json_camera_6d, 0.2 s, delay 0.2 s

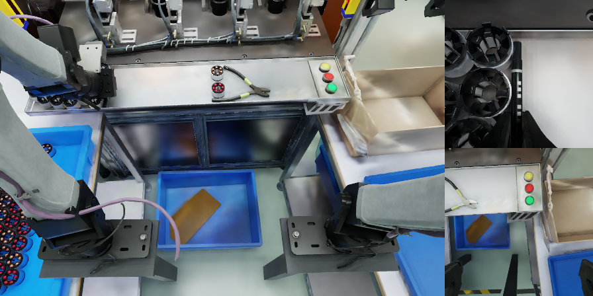R 265 -207 398, -2 3 100, 100 -1 2, 90. L -303 -163 703, 0 -18 98, 100 -4 -1, 8. Camera 557, 1 -48 -88
{"right": {"position": [0.265, -0.207, 0.398], "rotation": [-0.009, -1.000, 0.028, 1.000, -0.009, 0.022], "gripper": 0.090}, "left": {"position": [-0.303, -0.163, 0.703], "rotation": [-0.045, -0.983, -0.178, 0.999, -0.044, -0.009], "gripper": 0.008}}

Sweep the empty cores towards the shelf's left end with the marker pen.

{"right": {"position": [0.265, -0.207, 0.398], "rotation": [-0.010, -1.000, 0.028, 1.000, -0.009, 0.022], "gripper": 0.090}, "left": {"position": [-0.276, -0.166, 0.699], "rotation": [-0.050, -0.983, -0.174, 0.998, -0.053, 0.015], "gripper": 0.000}}
